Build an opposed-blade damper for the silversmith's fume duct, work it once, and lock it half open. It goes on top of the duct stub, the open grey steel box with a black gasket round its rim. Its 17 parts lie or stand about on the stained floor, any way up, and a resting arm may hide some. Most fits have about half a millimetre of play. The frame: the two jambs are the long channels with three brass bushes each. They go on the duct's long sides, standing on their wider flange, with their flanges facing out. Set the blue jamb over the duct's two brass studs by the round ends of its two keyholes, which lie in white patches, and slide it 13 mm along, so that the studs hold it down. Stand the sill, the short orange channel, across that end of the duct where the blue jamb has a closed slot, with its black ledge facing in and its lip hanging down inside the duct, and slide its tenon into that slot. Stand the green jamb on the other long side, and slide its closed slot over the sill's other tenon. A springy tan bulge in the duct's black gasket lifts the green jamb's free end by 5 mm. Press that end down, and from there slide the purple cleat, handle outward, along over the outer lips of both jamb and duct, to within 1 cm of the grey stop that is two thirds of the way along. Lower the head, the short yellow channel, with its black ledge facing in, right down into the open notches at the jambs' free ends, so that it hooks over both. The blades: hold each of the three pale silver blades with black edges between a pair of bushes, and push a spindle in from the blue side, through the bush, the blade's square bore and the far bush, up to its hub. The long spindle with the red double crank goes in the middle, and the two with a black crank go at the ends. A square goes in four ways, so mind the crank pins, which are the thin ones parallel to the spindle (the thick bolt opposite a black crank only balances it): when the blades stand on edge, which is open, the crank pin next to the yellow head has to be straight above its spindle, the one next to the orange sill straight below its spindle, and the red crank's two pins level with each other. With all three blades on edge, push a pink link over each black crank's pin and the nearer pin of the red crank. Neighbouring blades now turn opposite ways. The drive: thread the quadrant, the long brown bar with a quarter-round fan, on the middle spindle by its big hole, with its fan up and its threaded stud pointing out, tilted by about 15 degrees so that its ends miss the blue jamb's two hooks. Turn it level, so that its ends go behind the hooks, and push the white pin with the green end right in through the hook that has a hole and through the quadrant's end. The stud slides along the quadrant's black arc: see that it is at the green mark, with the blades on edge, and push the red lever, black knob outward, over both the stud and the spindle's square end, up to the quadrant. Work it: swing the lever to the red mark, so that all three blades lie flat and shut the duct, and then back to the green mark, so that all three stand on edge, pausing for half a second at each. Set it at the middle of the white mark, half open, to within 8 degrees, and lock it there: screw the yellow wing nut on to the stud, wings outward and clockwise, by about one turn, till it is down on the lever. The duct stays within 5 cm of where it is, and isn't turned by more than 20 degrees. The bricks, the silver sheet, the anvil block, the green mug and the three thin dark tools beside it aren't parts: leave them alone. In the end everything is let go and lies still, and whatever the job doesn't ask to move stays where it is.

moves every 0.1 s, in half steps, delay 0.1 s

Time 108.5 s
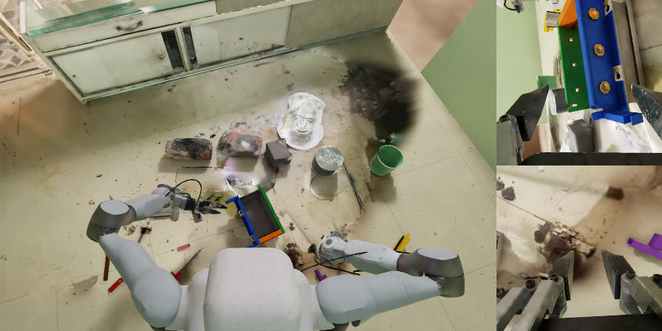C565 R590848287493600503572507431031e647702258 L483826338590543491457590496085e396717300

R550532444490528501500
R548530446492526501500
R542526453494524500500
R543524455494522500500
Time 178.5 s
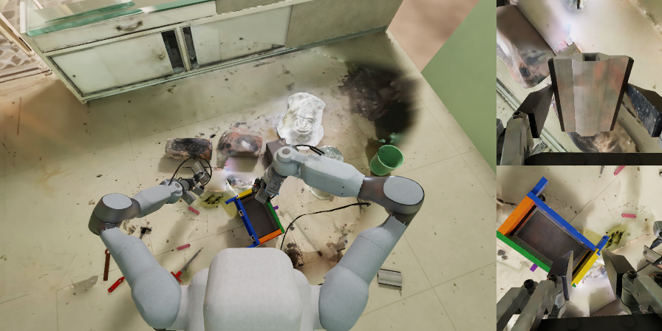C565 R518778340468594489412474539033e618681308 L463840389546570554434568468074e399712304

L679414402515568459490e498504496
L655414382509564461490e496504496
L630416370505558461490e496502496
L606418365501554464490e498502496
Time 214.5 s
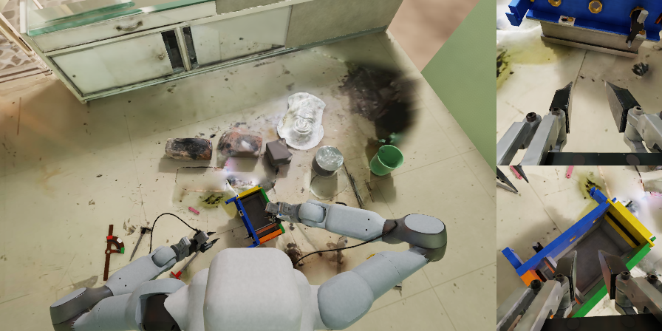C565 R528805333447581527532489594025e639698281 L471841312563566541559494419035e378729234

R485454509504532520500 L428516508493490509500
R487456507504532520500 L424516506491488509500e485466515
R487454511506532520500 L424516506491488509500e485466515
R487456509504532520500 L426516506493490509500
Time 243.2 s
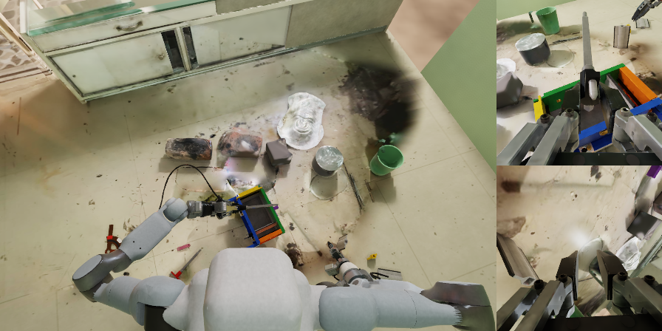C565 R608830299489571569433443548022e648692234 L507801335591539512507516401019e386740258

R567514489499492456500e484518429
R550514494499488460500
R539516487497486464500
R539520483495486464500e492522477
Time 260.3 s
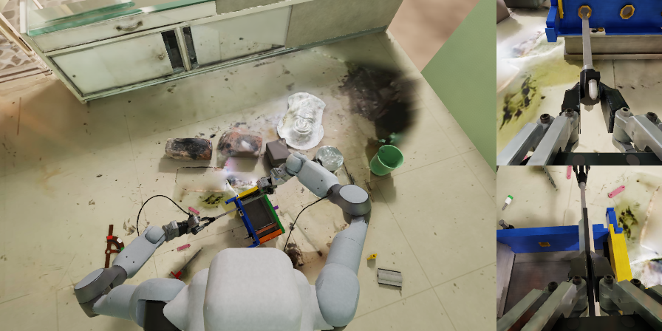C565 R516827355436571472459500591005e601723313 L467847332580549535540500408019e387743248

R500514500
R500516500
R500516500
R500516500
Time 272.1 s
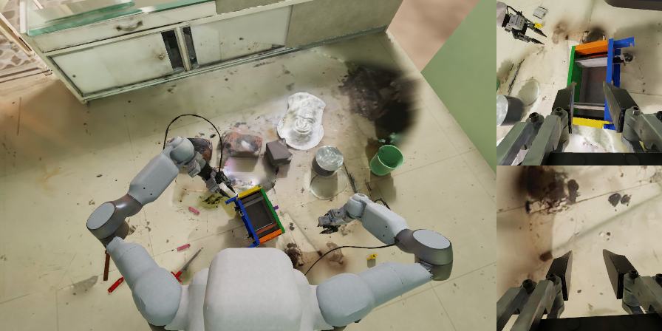C565 R601842317469594488484507598035e644703270 L494782343563567460423545454031e397722299

R542508475499504492500 Le493466509
R525504486 L494500500
R517504491502502498500
R521504490
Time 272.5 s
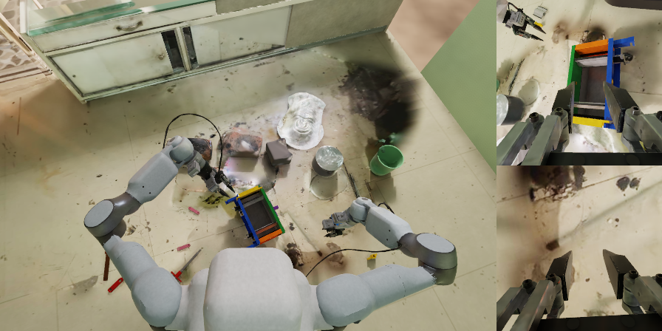C565 R606843314472595488486508599035e645702267 L494782343563567461423545454031e396718300

R525506484500502496500 Le495468508
R521504490 Le495466510
R517504493502502496500
R517504491
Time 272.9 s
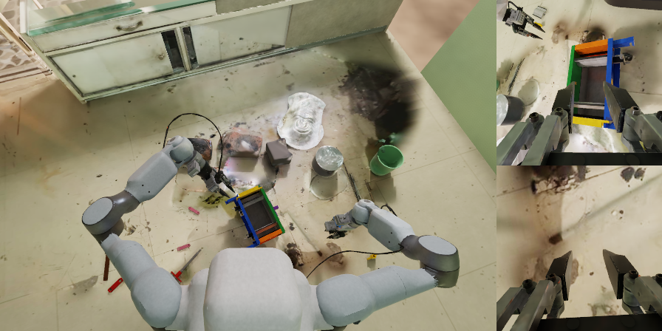C565 R610844312474596489487508599035e645702265 L494782343563567461423545454031e396716301

R515502489
R515502491500502498500
R512502495 Le498478506
R508502497 Le498480506
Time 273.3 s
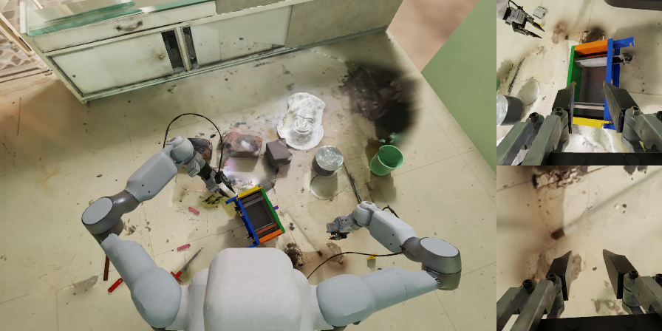C565 R612844310475596489488508599035e645701264 L494782343563567461424545454031e396715301

R504502500
R504502500
R504500500
hold
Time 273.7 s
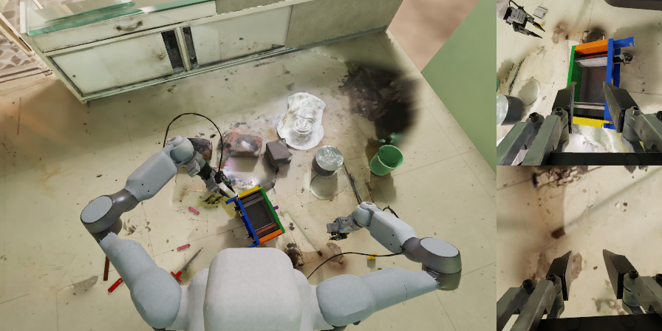C565 R612844310475596489488508599035e646701264 L494782343563567461423545454031e396713301

hold
hold
R525506486502502496500
R550510472501504492500
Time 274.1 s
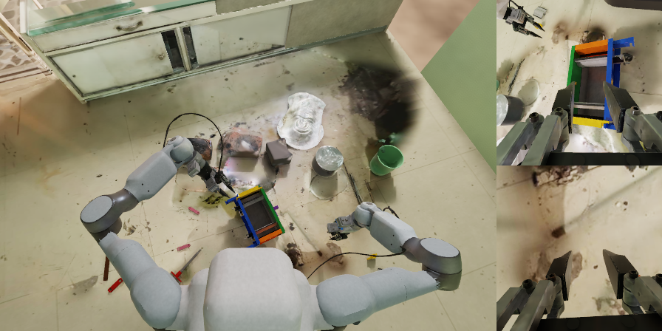C565 R614844310476597490488507599035e646701263 L494782343563567461423545454031e396713301

R563514459499506490500
R559512463501506490500
R561512463501506490500
R561512461499506490500 Le500486504
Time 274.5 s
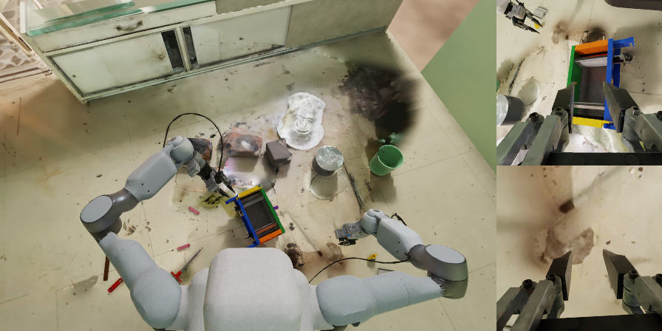C565 R627847303483598492493507600035e647699258 L494782343563567461423545454031e396712301

R561514463499506490500 Le500484506
R561514465501506490500
R563514461501506488500
R563512461501506488500
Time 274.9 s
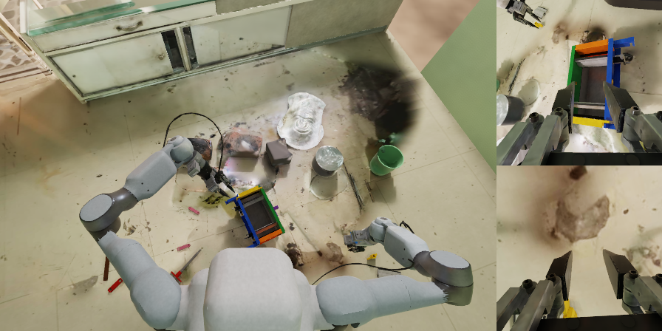C565 R639849296490599493498507600035e648698254 L494782343563567461423545454031e396711302

R561512461501504490500
R561512463499504490500
R561512461499506490500
R561512465501506490500
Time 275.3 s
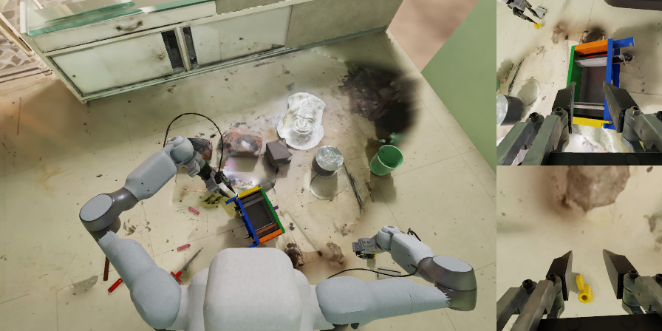C565 R651852289497600494501506600035e648697251 L494782343563567461423545454031e396711302

R565512461501506490500
R565514461501506490500 Le500488504
R565514461499506488500 Le500486504
R563512461499506488500
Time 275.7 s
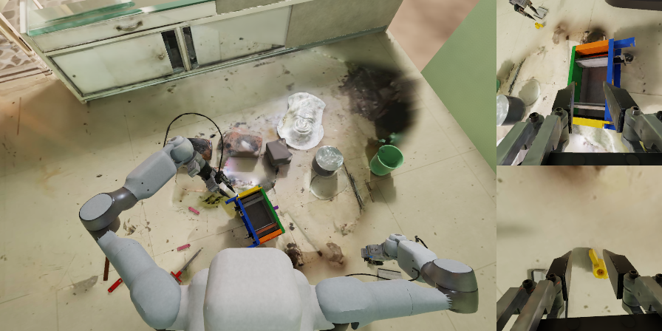C565 R664854282504600495506505600035e649697250 L494782343563567461423545454031e396710302

R561512463501506490500
R561512461501506490500
R563514461499504490500
R559514465499504490500
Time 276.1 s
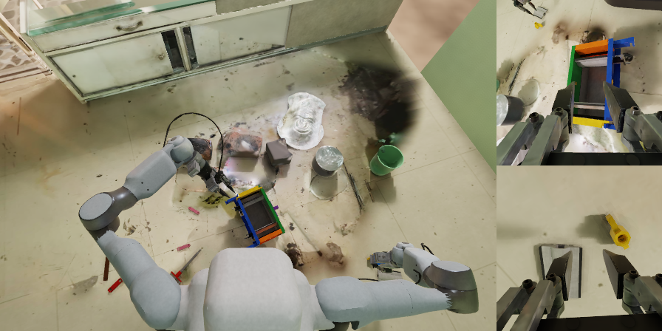C565 R677857274512599496510503599035e648698250 L494782343563567461423545454031e396709302

R558514467501506490500
R558512465501506490500
R552510466499504492500
R546510472499502492500
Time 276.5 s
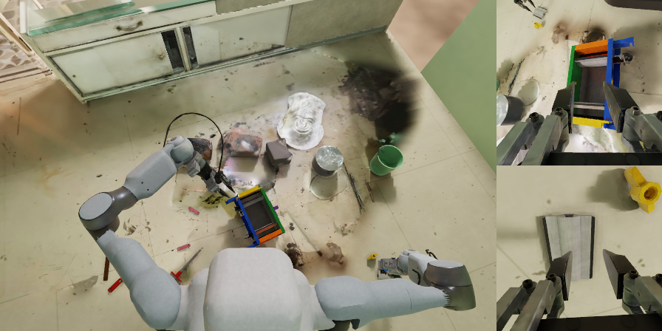C565 R688859268518598496514501599035e648700251 L494782343563567461423545454031e396709302

R538510477500502494500
R535510479500504494500
R531508482502504494500
R527506484
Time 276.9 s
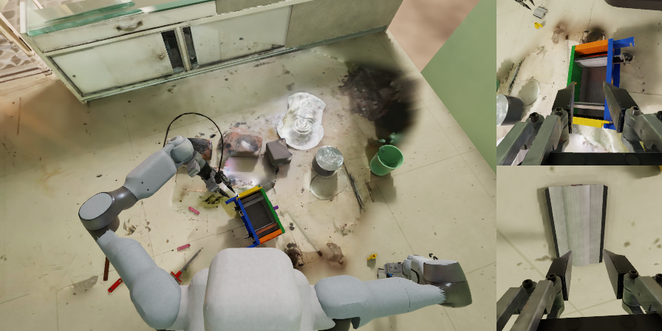C565 R696860264523597496516500599035e648702253 L494782343563567461423545454031e396709302

R515504489
R513504493500500498500
R510506495
R508506493500502498500
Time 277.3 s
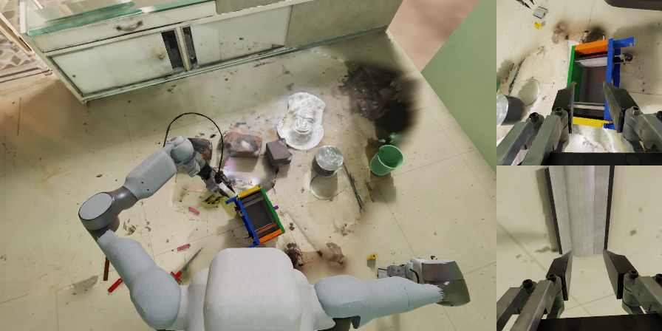C565 R699861262524597496516500599035e647704253 L494782343563567461423545454031e396709302

R508504493
R508506495
R508504495500500498500
R508504495
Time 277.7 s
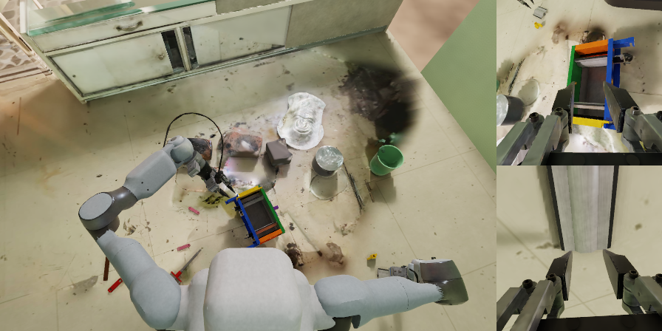C565 R701861261526597496517499598035e647705254 L494782343563567461423545454031e396709302

R506504496
R504504496
hold
R496504500
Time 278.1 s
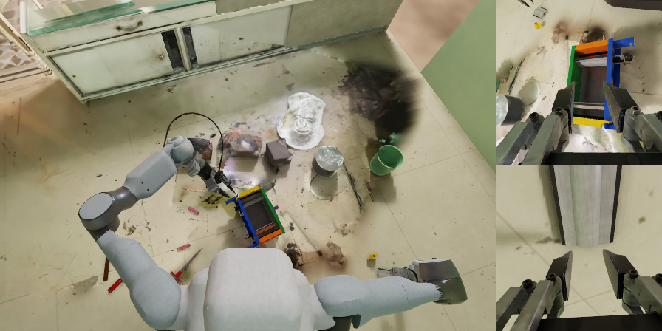C565 R703861260526596496517499598035e647706254 L494782343563567461423545454031e396709302

R496504502
R496504502
hold
hold
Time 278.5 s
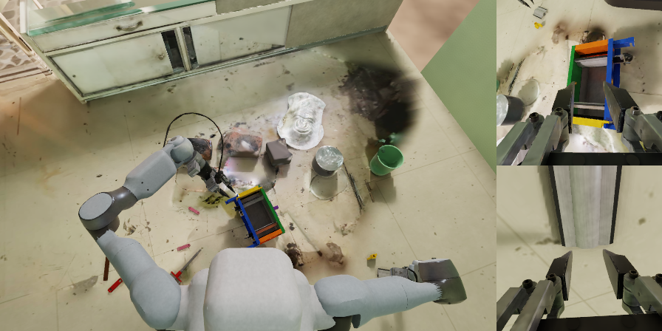C565 R702862260526597496517499598035e647706254 L494782343563567461423545454031e396709302

hold
R498500500500502498540
R500500500500502498540
R498500500500500500540
R500498500500500500526
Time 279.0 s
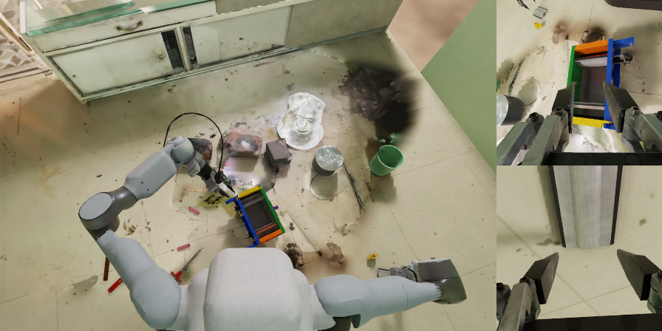C565 R702862260526596496518499598076e647706254 L494782343563567461423545454031e396709302

R502498500500500500514
R502498500500500500506
hold
hold
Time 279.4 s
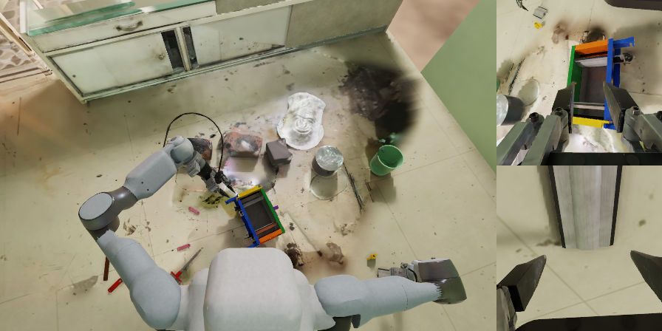C565 R702862260526596496518499598090e647707255 L494782343563567461423545454031e396709302

hold
R502514502
R502528502
R500536502
R502532500
R506526500
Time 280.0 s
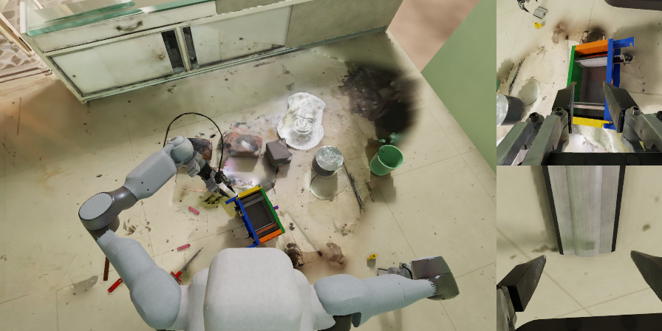C565 R703867260526596496518499598090e645712257 L494782343563567461423545454031e396709302

R504526500
R502516500
R502514502
R502514504
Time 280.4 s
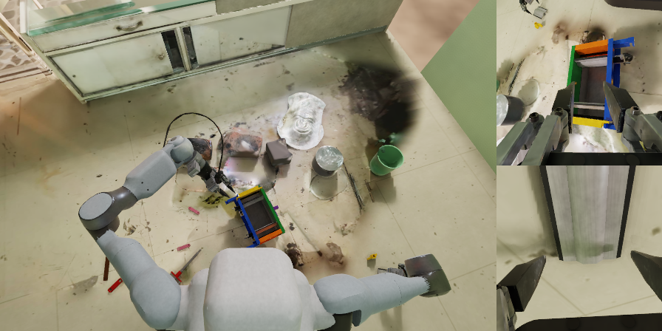C565 R704871260526596496518500598090e644717258 L494782343563567461423545454031e396709302

R498514504
R500512502
R500514502
R500516502
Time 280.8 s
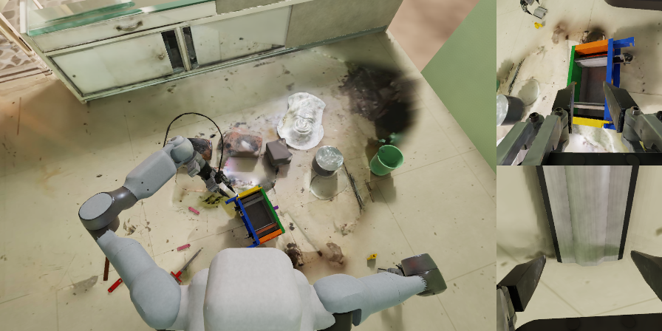C565 R704873260526596496518500598090e642720259 L494782343563567461423545454031e396709302

R500516504
R500510504
R498506504
R498502502
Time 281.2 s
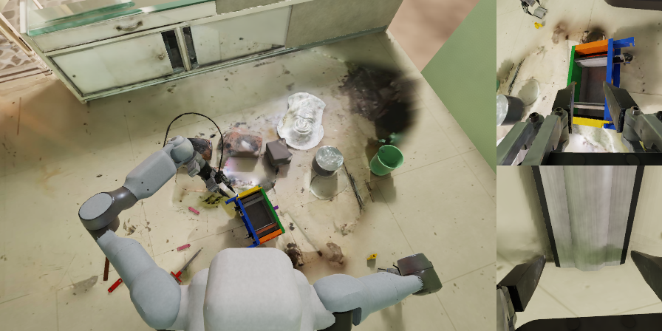C565 R705874260527596496518500598090e642722259 L494782343563567461423545454031e396709302

R496504502
R494504502
R494504504
R496502502
hold
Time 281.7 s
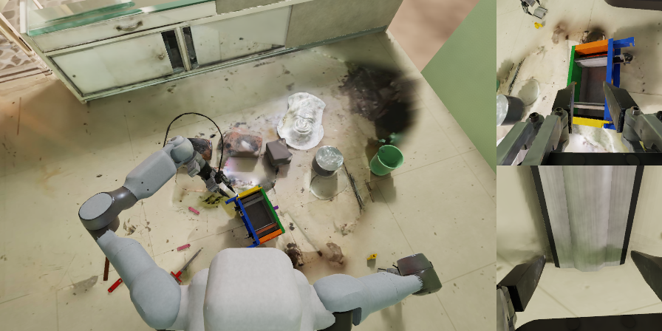C565 R705875260526596496518499598090e641722259 L494782343563567461423545454031e396709302

hold
R498500500500500500470
R498500500500500500470
R500500500500500500478
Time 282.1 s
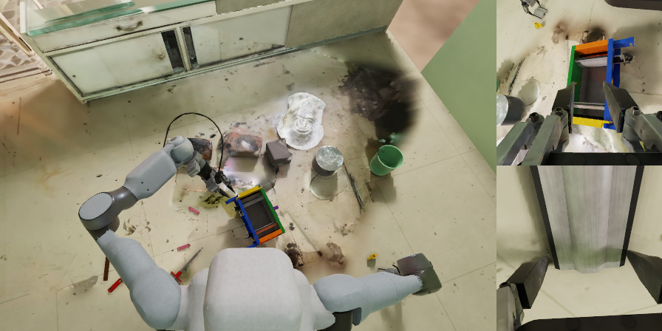C565 R704875260526596496518499598074e641722259 L494782343563567461423545454031e396709302

R502500502500500498486
R502500502500500498486
R500500502500500500486
hold
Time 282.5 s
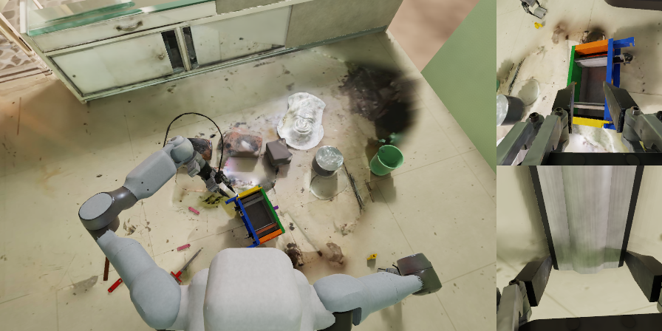C565 R704875260526596496518499598075e641722259 L494782343563567461423545454031e396709302

hold
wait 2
R502490498
R502480498
R502458498
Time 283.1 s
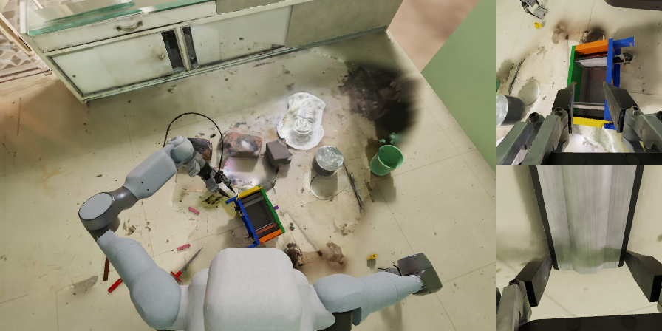C565 R704873261526596496518499598075e643719259 L494782343563567461423545454031e396709302

R502446496
R498438496
R494438496
R492462497
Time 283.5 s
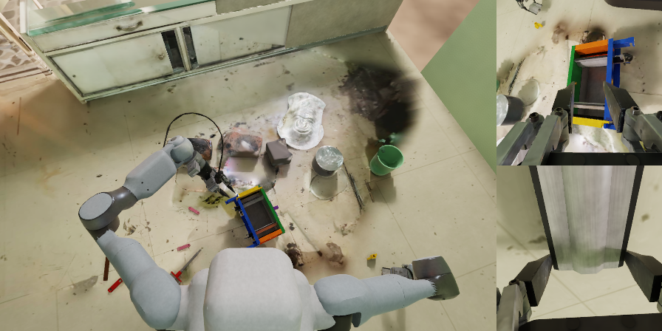C565 R705861260527596496517499598075e646709256 L494782343563567461423545454031e396709302

R492488499
R492502497
R502500496
R502500496
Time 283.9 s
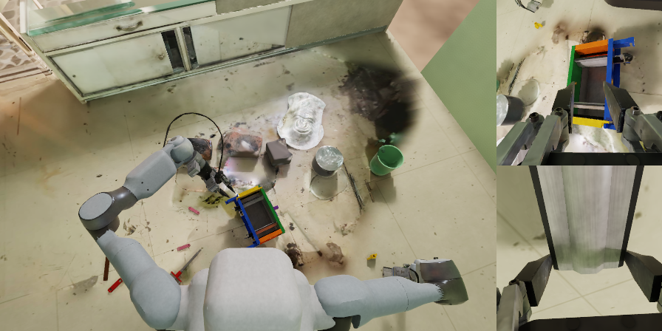C565 R704860261526596496518499598075e647705254 L494782343563567461423545454031e396709302

R502500494
R500500494
hold
hold
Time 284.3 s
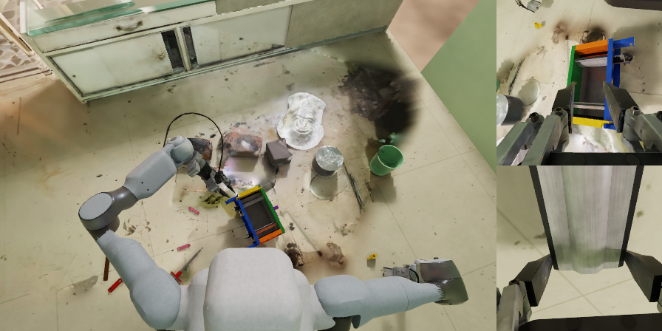C565 R704860260526596496518499598075e647703253 L494782343563567461423545454031e396709302

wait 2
R500468500
R500436500
R502418504
R493422513
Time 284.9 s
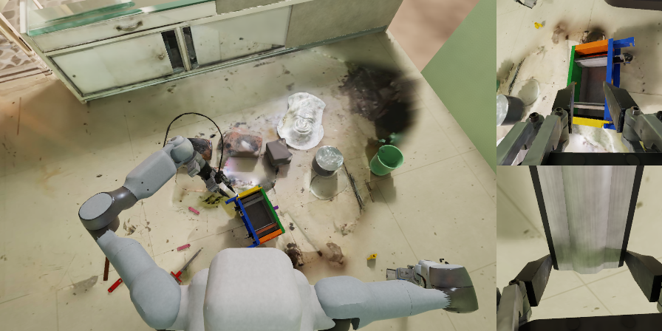C565 R706849258527596494517501598075e649697247 L494782343563567461423545454031e396709302

R489456517
R493486515
R493502511
R501500508
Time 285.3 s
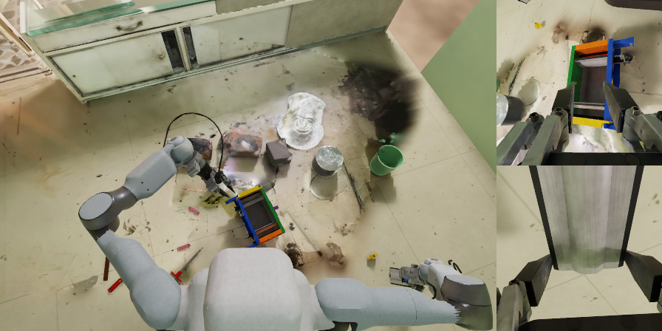C565 R704844259526596495518500598075e649691241 L494782343563567461423545454031e396709302

R501500508
R500500506
hold
hold
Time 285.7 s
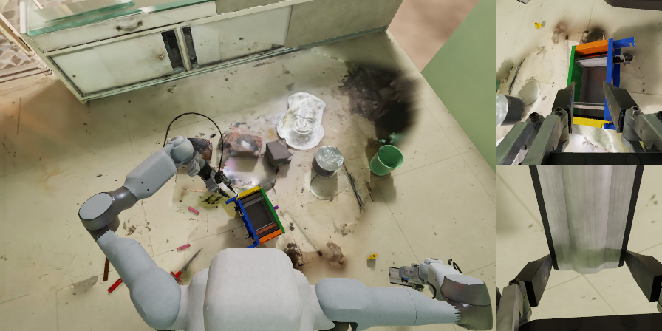C565 R704844260526596496518499598075e649692242 L494782343563567461423545454031e396709302

R478510526502500504490e501506508
R413534589505498518490e500522530
R313558675507496536490e497542560
R352542636506494528490e496532546
R295530674509490535490e491538561
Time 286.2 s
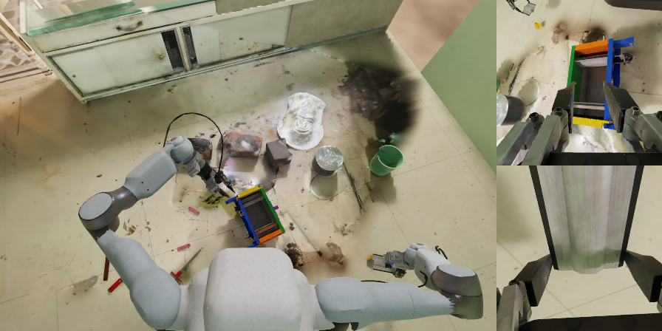C565 R678852286510600501515498599075e648697251 L494782343563567461423545454031e396709302

R197510708502486552490e481550592
R236504693510484545490e482540580
R201458684508478550490e473534586
R138408648495468559490e456536610
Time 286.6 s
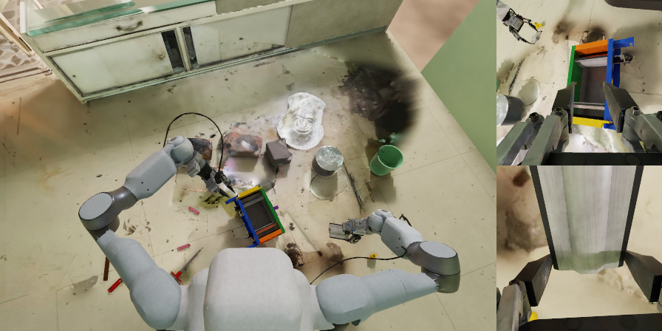C565 R631852315482598499508503600074e644705267 L494782343563567461423545454031e396709302

R186414645504470550490e463528591
R199372600504464546490e455516588
R184336533490452547490e440512601
R225356545501460544490e448510584
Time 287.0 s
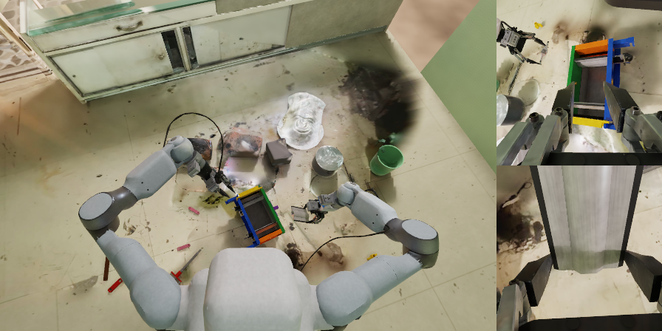C565 R559827338447584486479503598074e636709284 L494782343563567461423545454031e396709302

R284354507501460536490e451500570
R308354459492454529490e445498570
R334372481500466528490e454496558
R398404476501474518490e469492537
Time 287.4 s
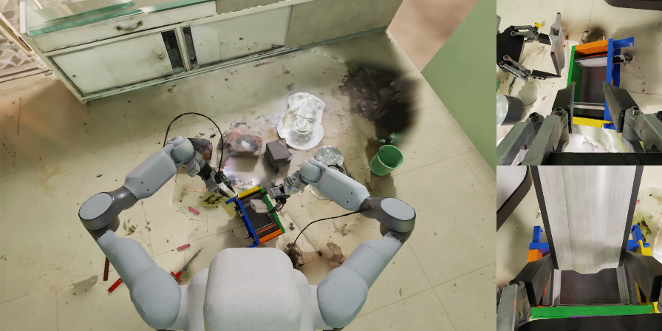C565 R519798337435570470453495588074e625710299 L494782343563567461423545454031e396709302

R441444468497480508490e478496524
R446452482501486510490e481498519
R490488497
hold
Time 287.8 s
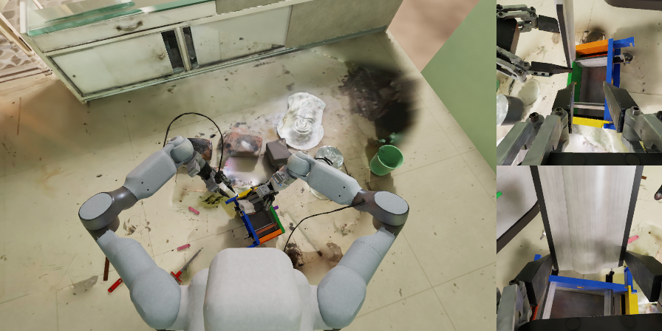C565 R512791333436567464446494584074e621709303 L494782343563567461423545454031e396709302

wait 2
R502518498
R500534498
R500542498
R498536498
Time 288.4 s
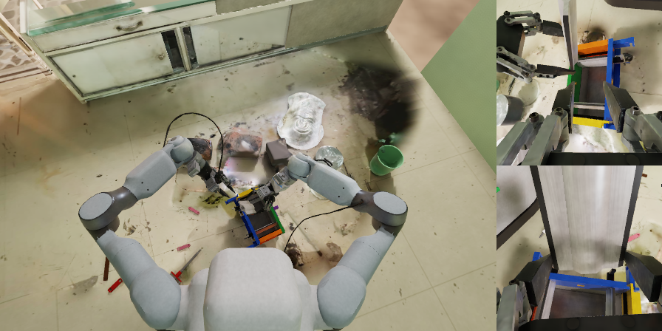C565 R513796333435567464446494584075e621711303 L494782343563567461423545454031e396709302

R498530500
R498528498
R496516498
R498514498
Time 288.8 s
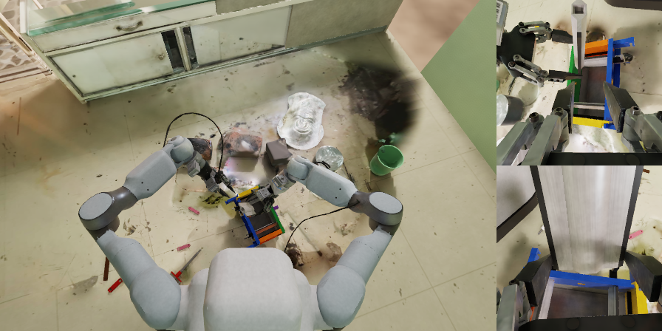C565 R513801333435567464446494584075e619713304 L494782343563567461423545454031e396709302

R496514500
R498514500
R498512500
R498514500
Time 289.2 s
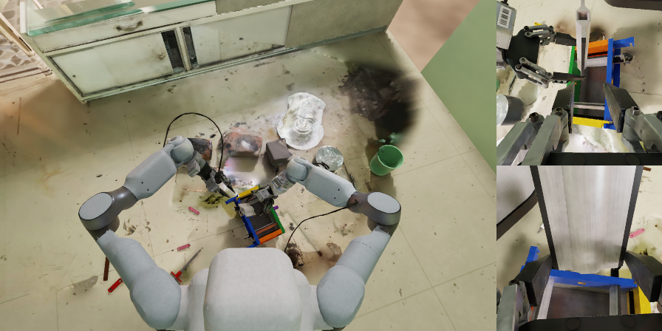C565 R513803333435567464446494584075e619714304 L494782343563567461423545454031e396709302

R496510498
R496510498
R496512500
R498510498
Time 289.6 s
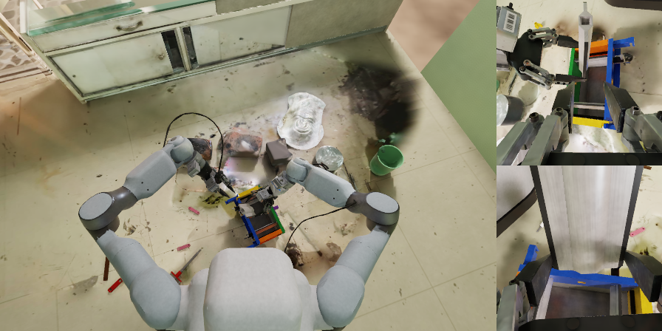C565 R513805333435567464446494584074e618715304 L494782343563567461423545454031e396709302

R498506498
hold
hold
hold
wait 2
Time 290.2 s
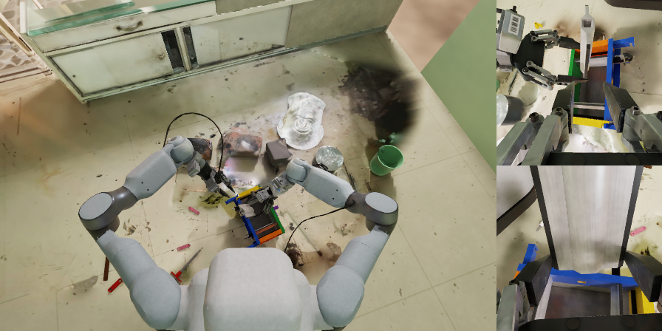C565 R512806333435567464446494584075e618715304 L494782343563567461423545454031e396709302

hold
hold
L517520489500500500489
L535538479500500500489
L544546469498502498492
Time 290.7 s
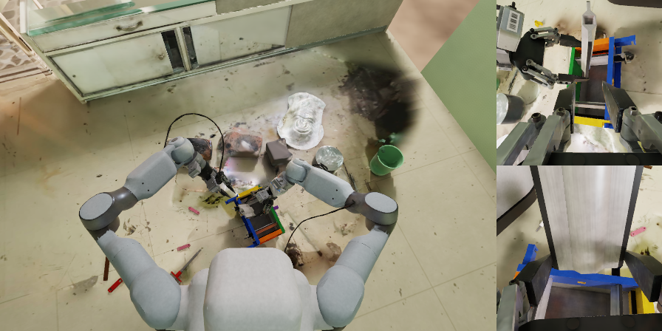C565 R512806333435567464446494584075e618715304 L497786342563567461424545454023e396711303

L540540471
L528532478
L525524482
L521520486
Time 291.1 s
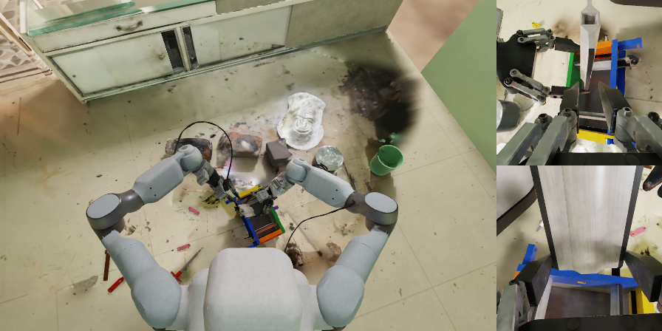C565 R512806333435567464446494584075e618715304 L502792338563567461424546454021e398715303

L519516486
L515514489e506524496
L513512491e506526496
L513510491
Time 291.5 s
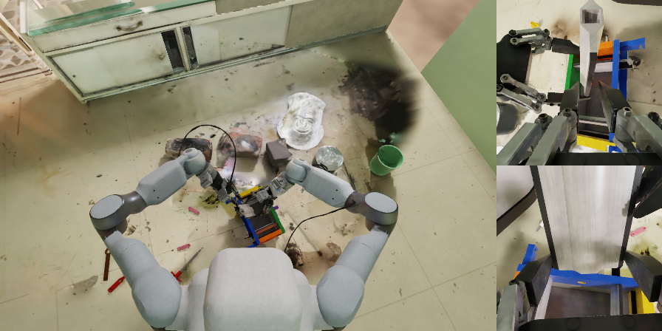C565 R512806333435567464446494584075e618715304 L505795336563566461424545454021e399717303

L513508491
L513508493
L512506493
L508504495
